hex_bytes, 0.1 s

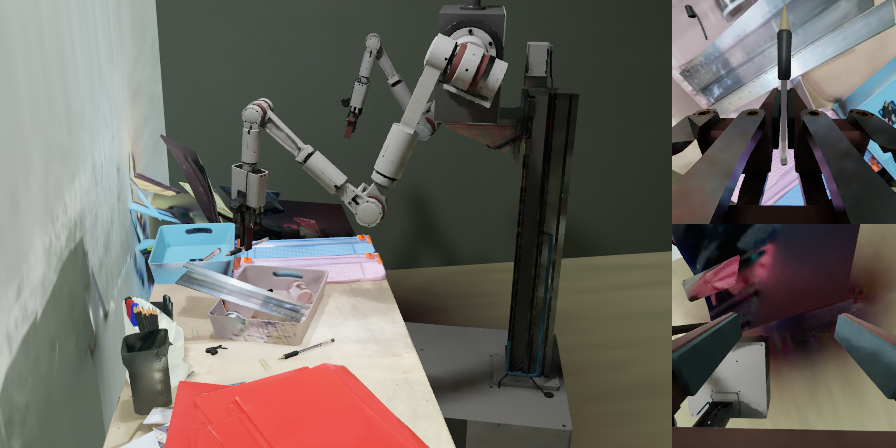R 45 630 2603, -24 97 4, 18 0 98, 78. L -216 692 1759, -9 100 4, -77 -9 63, 5. Base. Camera 857, 0 34 94, 100 0 0

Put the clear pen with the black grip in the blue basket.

80080080080080080000B7B49608327D780D784FCD800800800
